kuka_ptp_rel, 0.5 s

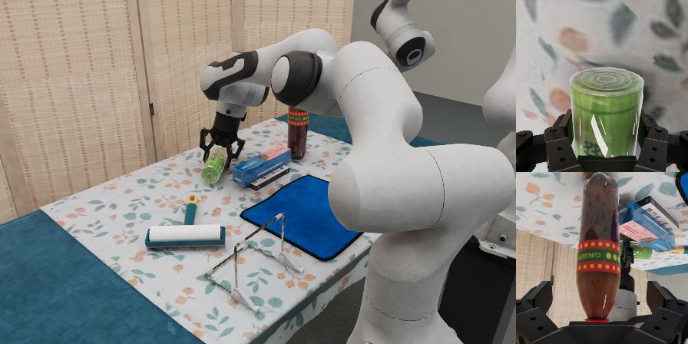R joints -21 10 0 -134 87 126 -2, 567 -302 199, 58 65 -50, -75 67 0, 85. L joints -33 68 20 -53 0 117 -19, 741 6 32, 9 30 -95, -76 -59 -26, 53. Camera -227 788 662, 63 -62 -47, -71 -71 0

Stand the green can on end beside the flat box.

R: GRIP(84.7)
L: PTP_REL {A1 6.14, A2 -21.36, A3 -7.02, A4 -26.78, A5 -6.79, A6 14.74, A7 18.64}
L: GRIP(12.8)
